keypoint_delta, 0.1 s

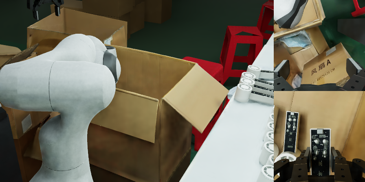R -138 863 1400, -2 100 3, -97 -3 25, 26. L -357 370 1307, -2 100 0, -73 -1 -69, 85. Camera 688, 0 48 88, 100 0 0

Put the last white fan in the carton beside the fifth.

R502503501475498506526500493 L500500500497500497503500503
